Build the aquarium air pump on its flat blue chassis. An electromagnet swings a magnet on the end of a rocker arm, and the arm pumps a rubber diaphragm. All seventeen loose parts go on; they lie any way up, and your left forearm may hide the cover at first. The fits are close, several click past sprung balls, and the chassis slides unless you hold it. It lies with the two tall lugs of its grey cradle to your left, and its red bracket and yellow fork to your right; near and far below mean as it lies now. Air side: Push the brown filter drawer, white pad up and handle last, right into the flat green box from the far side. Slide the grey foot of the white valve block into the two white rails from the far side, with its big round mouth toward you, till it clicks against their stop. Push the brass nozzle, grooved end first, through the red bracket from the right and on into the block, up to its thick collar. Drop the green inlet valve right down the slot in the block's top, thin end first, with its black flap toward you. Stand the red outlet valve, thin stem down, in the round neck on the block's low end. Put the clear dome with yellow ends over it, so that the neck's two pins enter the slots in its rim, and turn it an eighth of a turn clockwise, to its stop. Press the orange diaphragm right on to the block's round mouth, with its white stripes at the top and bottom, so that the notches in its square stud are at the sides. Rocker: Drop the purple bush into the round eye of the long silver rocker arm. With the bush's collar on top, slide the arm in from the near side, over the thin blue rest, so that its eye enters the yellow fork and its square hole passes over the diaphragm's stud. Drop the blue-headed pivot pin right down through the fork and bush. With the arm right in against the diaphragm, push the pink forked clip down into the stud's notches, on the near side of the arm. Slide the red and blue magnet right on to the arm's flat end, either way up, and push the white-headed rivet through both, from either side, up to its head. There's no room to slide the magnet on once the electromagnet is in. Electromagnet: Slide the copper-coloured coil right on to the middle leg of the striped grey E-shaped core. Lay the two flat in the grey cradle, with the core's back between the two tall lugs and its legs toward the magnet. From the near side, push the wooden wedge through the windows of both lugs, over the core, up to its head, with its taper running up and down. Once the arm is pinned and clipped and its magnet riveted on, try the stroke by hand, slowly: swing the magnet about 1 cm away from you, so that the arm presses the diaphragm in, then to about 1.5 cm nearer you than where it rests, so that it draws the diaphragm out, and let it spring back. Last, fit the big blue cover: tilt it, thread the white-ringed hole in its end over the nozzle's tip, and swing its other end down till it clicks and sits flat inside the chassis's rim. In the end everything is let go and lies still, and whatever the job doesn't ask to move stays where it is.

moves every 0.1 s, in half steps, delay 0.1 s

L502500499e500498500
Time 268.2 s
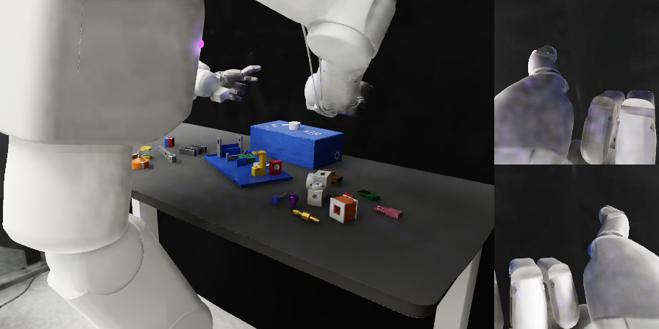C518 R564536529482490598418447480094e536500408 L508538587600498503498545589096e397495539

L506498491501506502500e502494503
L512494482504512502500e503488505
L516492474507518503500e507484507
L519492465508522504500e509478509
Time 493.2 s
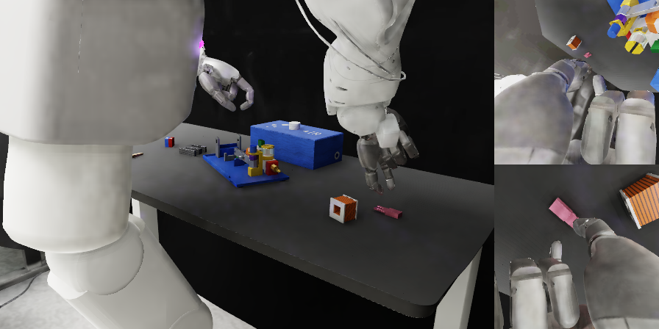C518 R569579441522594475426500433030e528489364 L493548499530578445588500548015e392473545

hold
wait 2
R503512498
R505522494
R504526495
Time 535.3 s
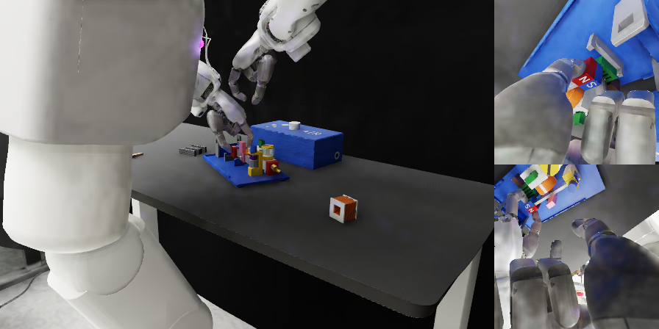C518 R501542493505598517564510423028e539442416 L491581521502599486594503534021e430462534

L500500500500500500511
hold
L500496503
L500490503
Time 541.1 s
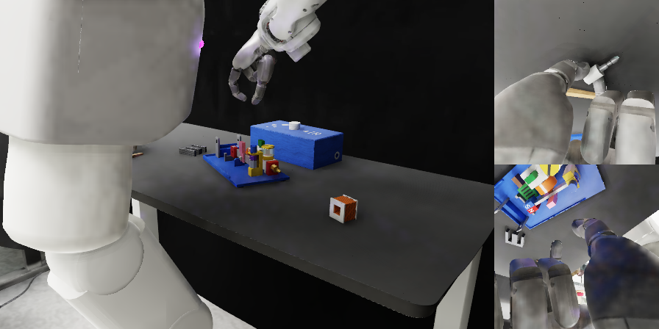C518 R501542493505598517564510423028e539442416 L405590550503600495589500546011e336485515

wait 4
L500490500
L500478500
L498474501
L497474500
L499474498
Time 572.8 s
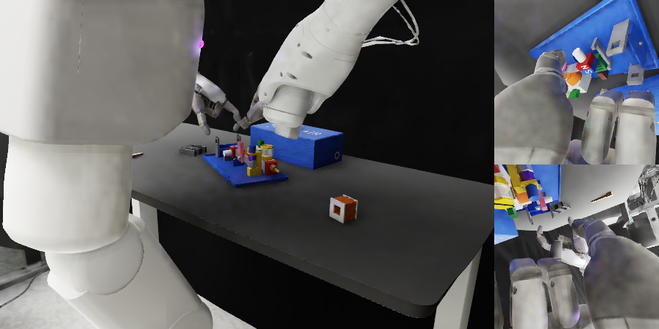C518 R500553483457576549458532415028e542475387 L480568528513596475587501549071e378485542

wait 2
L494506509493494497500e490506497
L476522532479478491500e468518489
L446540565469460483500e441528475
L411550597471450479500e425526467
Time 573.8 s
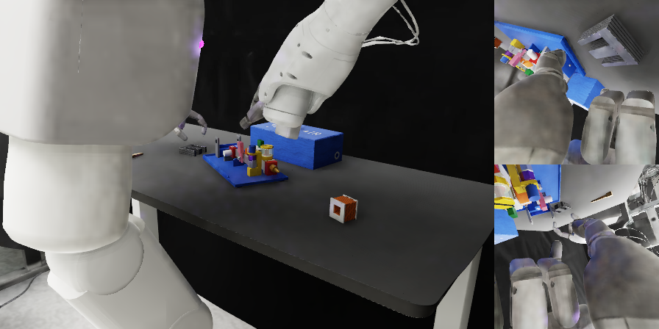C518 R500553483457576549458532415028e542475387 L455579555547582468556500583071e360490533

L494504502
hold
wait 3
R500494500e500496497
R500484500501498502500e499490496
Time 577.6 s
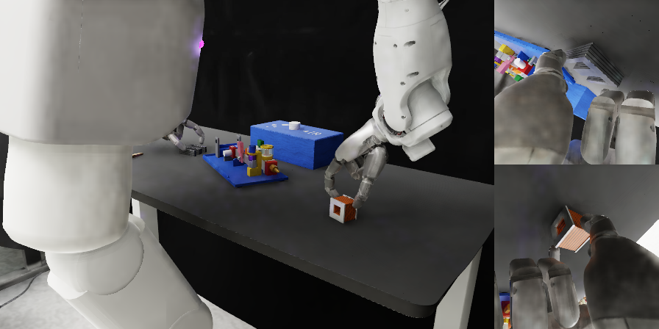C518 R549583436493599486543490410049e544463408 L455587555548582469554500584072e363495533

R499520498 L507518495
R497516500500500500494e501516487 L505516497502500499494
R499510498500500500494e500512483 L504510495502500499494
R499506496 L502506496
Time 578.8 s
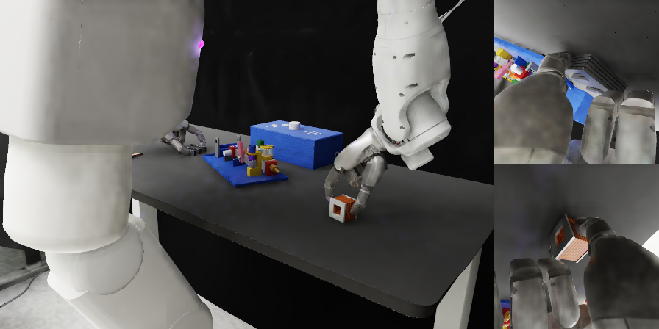C518 R548587436493599486543490410035e545466407 L457590554549582470554499584059e365497532

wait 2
R500490500 L498490501
R500478500 L498480501
R501474502 L501472502
R501472502 L503470500
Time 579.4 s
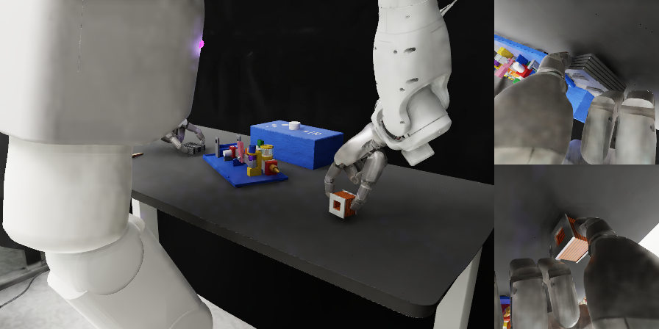C518 R548583436493599486543490410035e544463405 L456587554548582470554500584059e363495533

R502472499e499478478 L501470502
R502482499 L501478502
R501482502 L501478502
R500476500 L503474500
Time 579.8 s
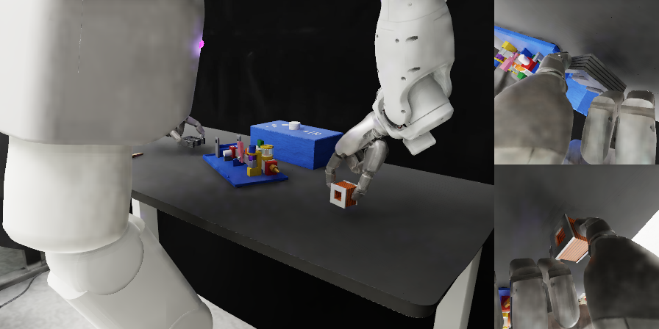C518 R548578436493599486543490410035e544460402 L456582554548582470554500584059e361492533

R500484500 L502484503
R502496499 L501494502
L502496499
L503496500
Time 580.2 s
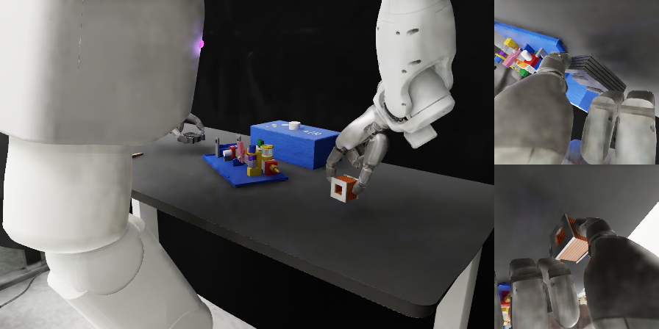C518 R549576436493599486543490410035e544458401 L456581554548582470553500585059e360491533

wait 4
L504498499499500498490e501500502
L516490498495496496490e505500504
L532480500490490492490e511500505
L543472499486488490490e515502507
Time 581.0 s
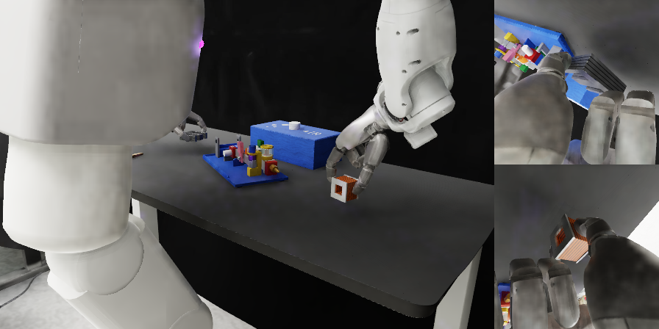C518 R549576436493599486543490410035e544458401 L459579554551580469551501586059e361491534

L554466496483484490490e519500509
L561460493478482489490e525500512
L567454492474482487490e528498512
L571452489472480488490e532496514
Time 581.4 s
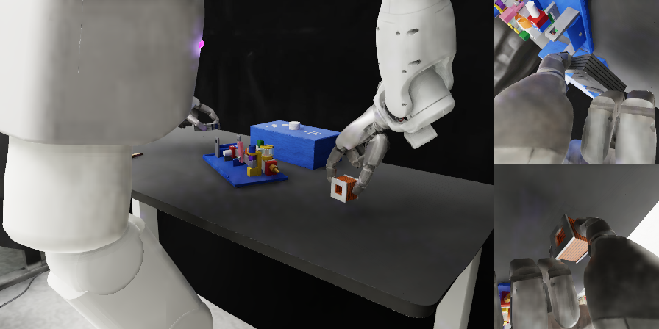C518 R549576436493599486543490410035e544458401 L471571553561570464541511591059e366491536

L572450484469480490490e533494516
L570450478465482493490e535490515
L566450473464484494490e536488516
L563452468465484495490e538486515
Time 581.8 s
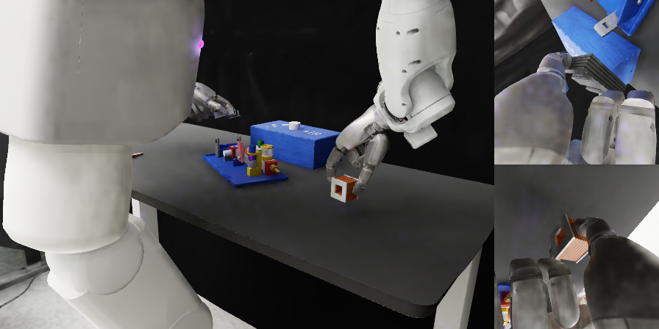C518 R549576436493599486543490410035e544458401 L486560549572555457528533590059e373489539

L557456463463486499490e536484514
L552458459462490502490e536480514
L544462455466492504490e534480513
L537466455469494505490e531480510
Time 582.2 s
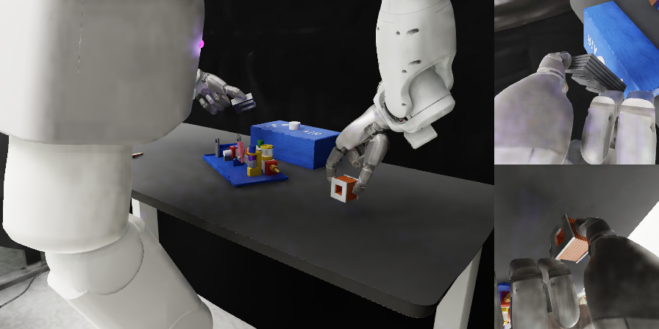C518 R549576436493599486543490410035e544458401 L498551540576542451519558579059e381485542

L529470455470496506490e529480509
L523474457474496508490e525480507
L518480463479496508490e522482507
L513484469482498505490e518484505
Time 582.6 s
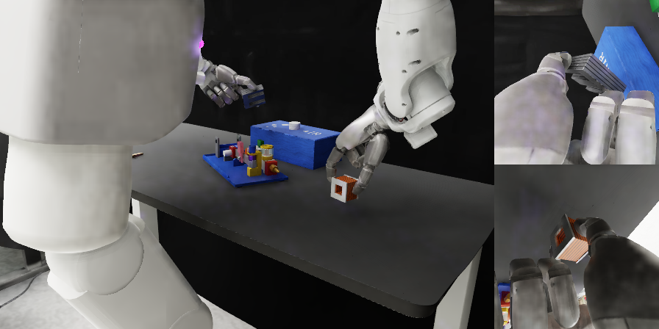C518 R549576436493599486543490410035e544458401 L503545531576535445513575565059e386481544

L508488477486500505490e512488504
L505494487492500503490e508494501
L501498494e503498500
hold
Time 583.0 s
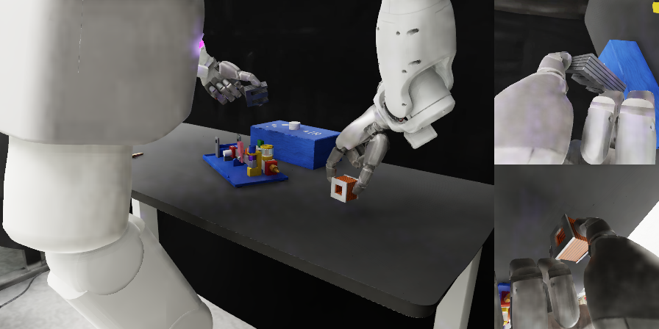C518 R549576436493599486543490410035e544458401 L505543526575532443510580558059e389479544

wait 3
R501496526506502498490e501500504
R500486593517506493490e499498520
R493470671530512491490e499498540
R478446726542518490490e497498556
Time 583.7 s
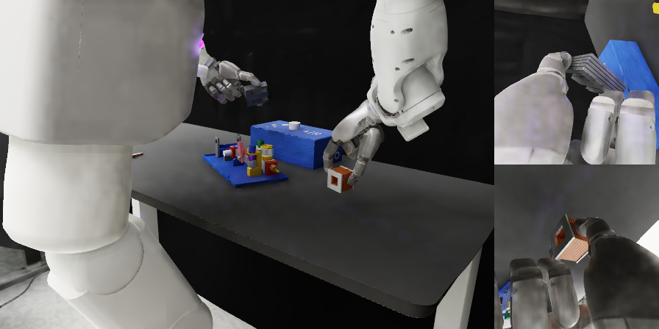C518 R548574451496600496539498408035e544458404 L505543526575532443510581558059e389479544

R455422752547520494490e495498562
R435402751549520500490e491502567
R420392727547520504490e489502564
R416394686542518507490e487502555
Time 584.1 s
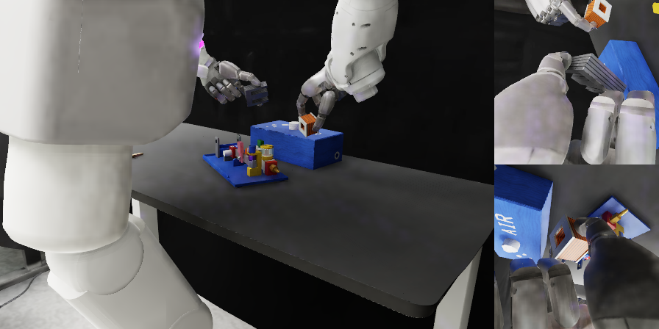C518 R538555505501595532524531408035e543458417 L505543526576532443510581558059e389479544

R428412631531514510490e488502542
R455446571516508506490e493500525
R483482524506504501490e497500510
R496498505
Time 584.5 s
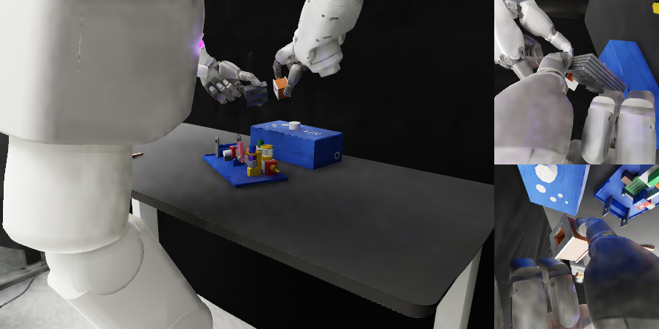C518 R525539529501587550514549414035e541458425 L505543526576532443510581558059e389479544

hold
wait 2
R497500500
R493502497
R493502497
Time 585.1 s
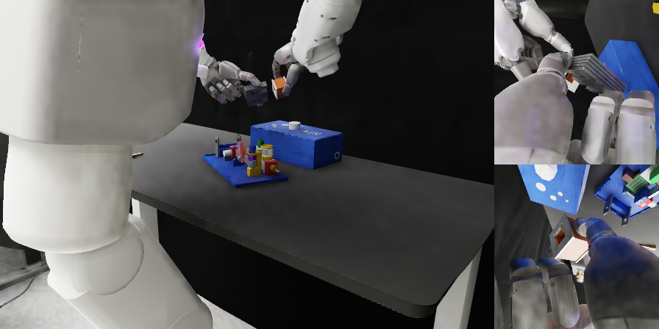C518 R524539529501586550513550414035e541458426 L505543526575532443510581558059e389479544

R494502499
R494500499
R493502497
R496502498
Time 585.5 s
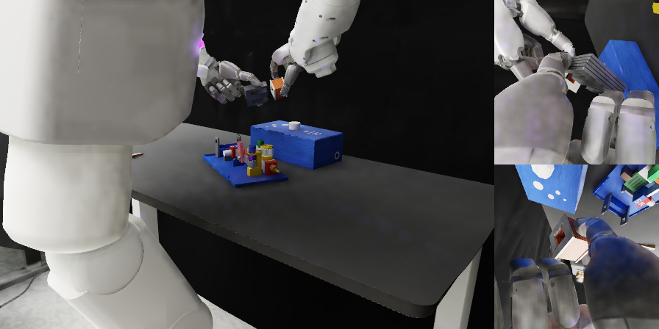C518 R523539529501586550513550414035e541458426 L505543526575532443510581558059e389479544

R494500499
R494502499
R494502499498500501490
R493502497
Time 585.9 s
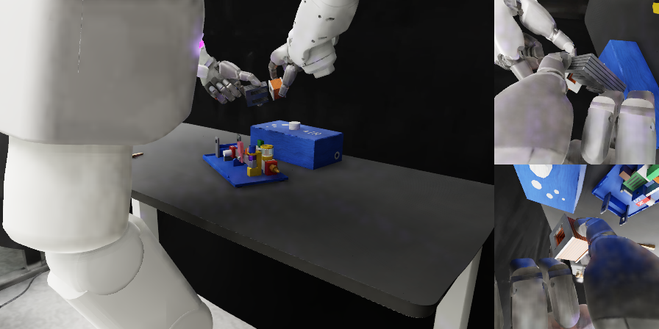C518 R522540529501587550513549414035e540458426 L505543526575532443510581558059e389479544

R492500499
R492500499
R496502498
hold
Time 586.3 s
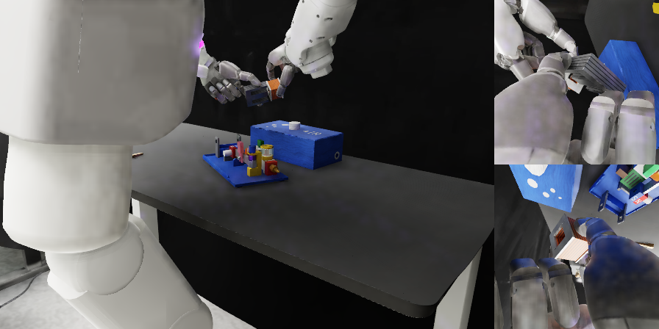C518 R521540528500587550513549414035e540458426 L505543526575532443510581558059e389479544

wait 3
R497500500
R493500500
R493502500
R494502499
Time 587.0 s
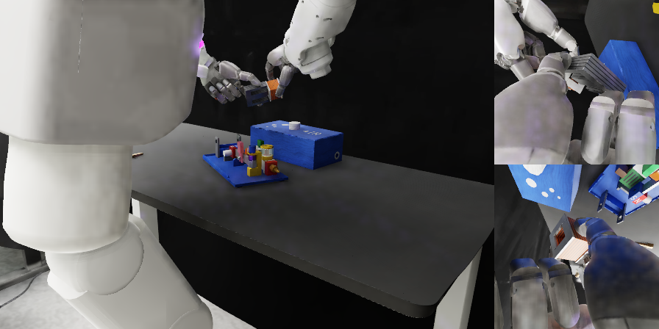C518 R520540528500587550513549414035e540458426 L505543526575532443510581558059e389479544

R493502497
R493502497
R494502499
R493502500
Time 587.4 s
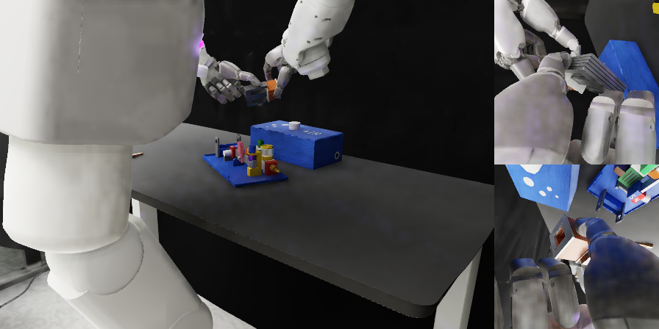C518 R519541528500587550513549414035e540458426 L505543526575532443510581558059e389479544

R493502500500498500490
hold
hold
hold
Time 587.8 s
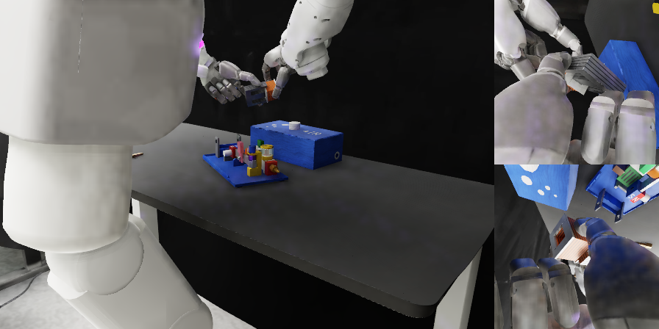C518 R518541528500587550514549414035e540458426 L505543526575532443510581558059e389479544

hold
R492502499
R485502496
R492502499
R492502499
R489502498
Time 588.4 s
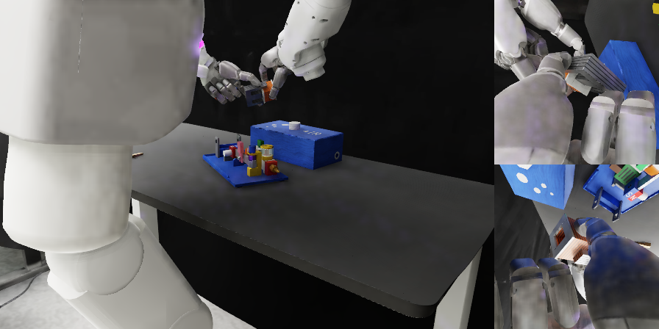C518 R516541527500587550514549414035e540458427 L505543526575532443510581558059e389479544

R489502498
R490502500
R490502500
R490502500
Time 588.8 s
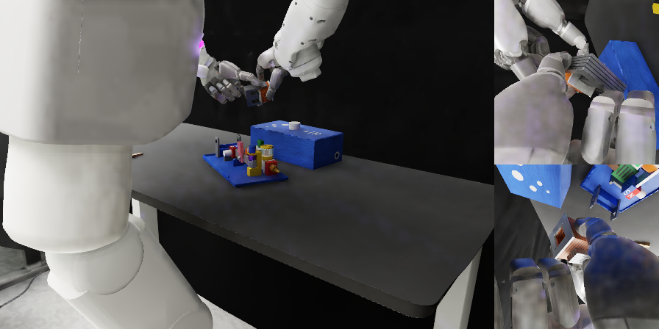C518 R514542527500587550514549414035e540458427 L505543526575532443510581558059e389479544

R492502499
R493502500
R493502500
R494502499
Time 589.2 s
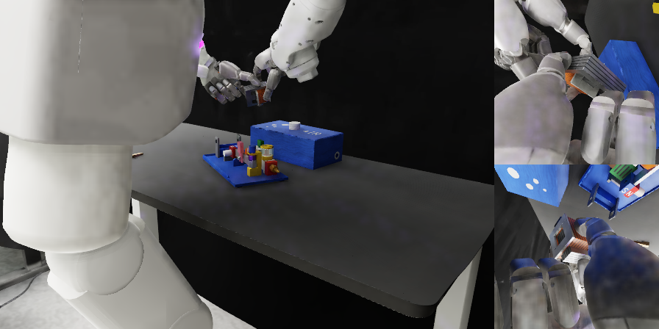C518 R512542527500587550514549414035e540458428 L505543526576532443510581558059e389479544

R494502499
R494502499
R496500498
R494500499
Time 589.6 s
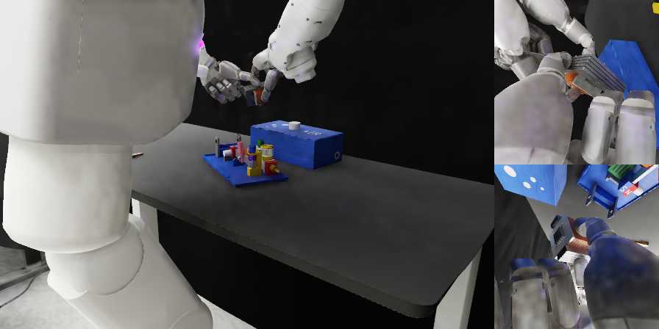C518 R510543527500587550514549414035e540458428 L505543526575532443510581558059e389479544

R494502499
R494502499
R494502499
R493502500
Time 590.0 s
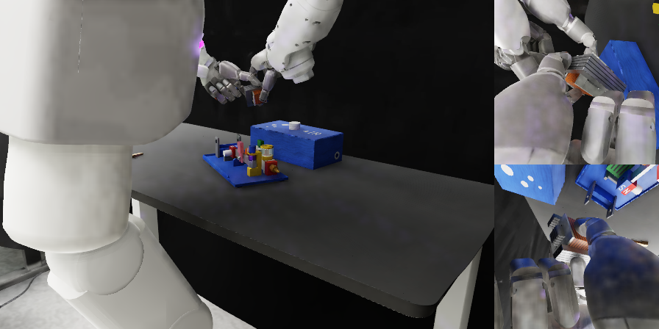C518 R509543527500587550514549414035e540458428 L505543526575532443510581558059e389479544

R496500501
hold
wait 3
R500500500500498500516
R500500500500498500516
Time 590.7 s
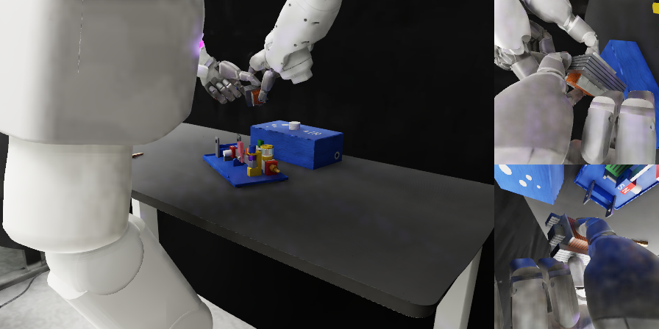C518 R509543527500587550514549414035e540459429 L505543526575532443510581558059e389479544

R500500500500500500512
hold
hold
hold
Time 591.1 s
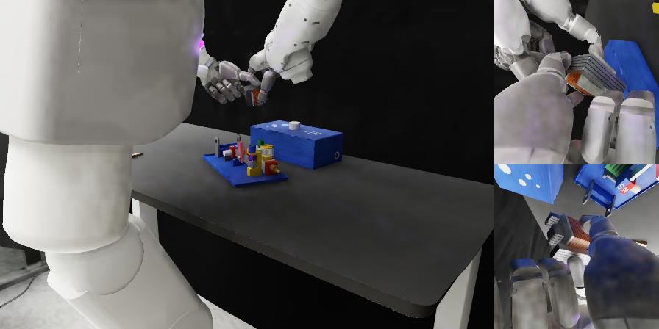C518 R509543527500587550514549414046e540458428 L505543526576532443510581558059e389479544

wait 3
R499492496
R500484490
R501480487
R501476487
R501476487
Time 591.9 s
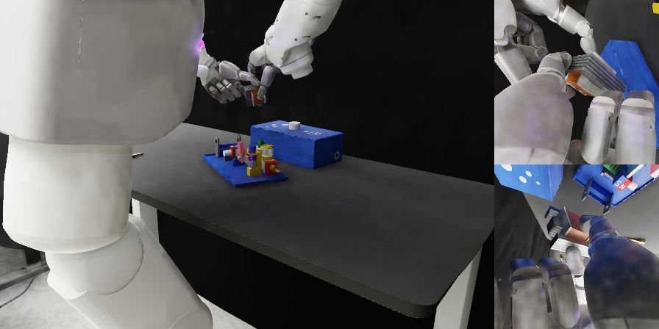C518 R508539525500587550515549414046e540456426 L505543526576532443510581558059e389479544

R502476486
R501484492
R501484492
R501480487
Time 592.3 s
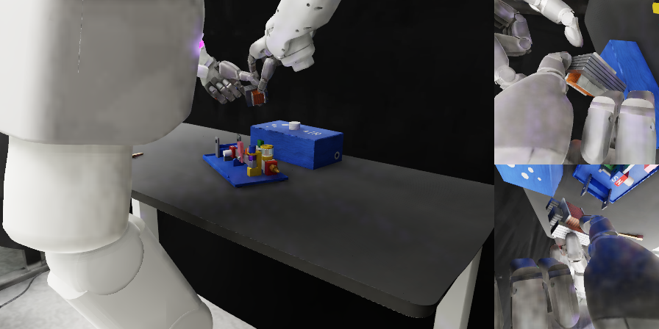C518 R508535522500587550515549414046e541453422 L505543526576532443510581558059e389479544

R502482489
R501490494
hold
hold
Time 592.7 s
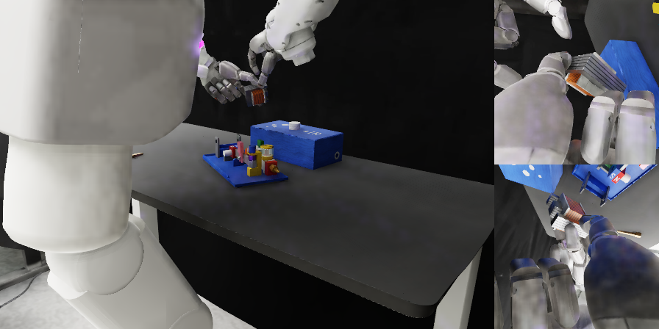C518 R508532520500587550514549414046e541451420 L505543526576532443510581558059e388479544

hold
L491498504500500497490e491494501
L463494514497500492490e466482500
L433486523493500483490e437472498
L421476526489496478490e424468492
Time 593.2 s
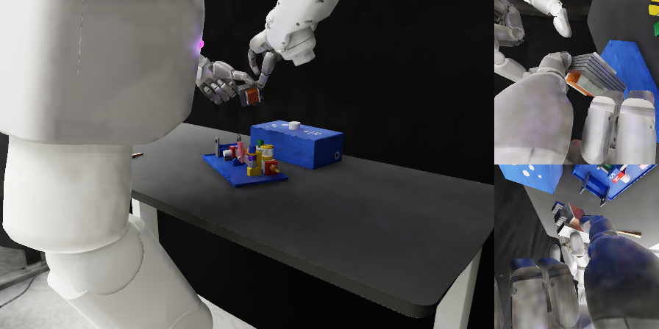C518 R508532520500587550514549414046e541451420 L499542528577527442514581557059e384476544

L430472525487492478490e430474488
L454478518491492484490e454484491
L481490508498496494490e482494495
L498496501
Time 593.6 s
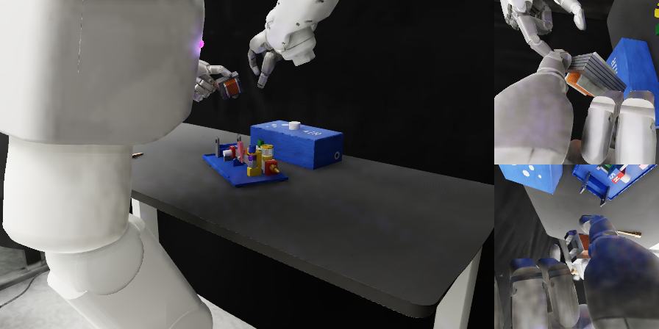C518 R508532520500587550514549414046e541451420 L487538532582513444523583552059e372472542

hold
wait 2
L501502502503502500490e503500500
L503508505509504499490e507502503
L506514508518508497490e512502504
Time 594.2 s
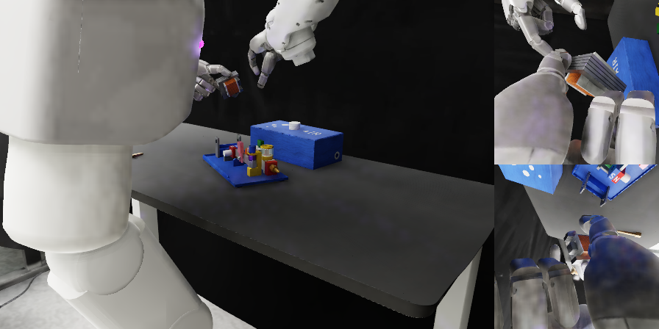C518 R508532520500587550514549414046e541451420 L487538532581513443524581553059e372472543

L508522511528514498490e521504505
L511526512537518496490e526504506
L511530509543522495490e531506505
L510534508545526495490e533508506
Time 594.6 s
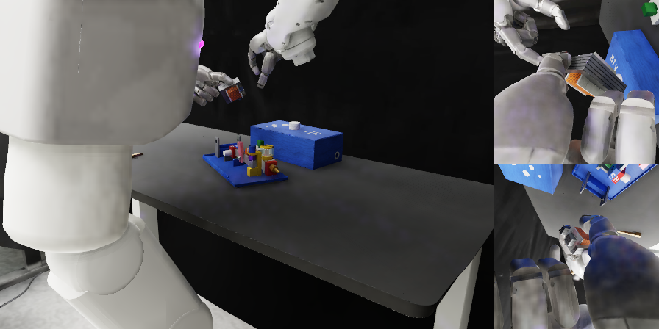C518 R508532520500587550514549414046e541451420 L489544535574527438535562570059e378473544

L511538505547532494490e538508505
L510542500550536494490e541510506
L507544493550538494490e541510503
L504546492548542495490e540510501
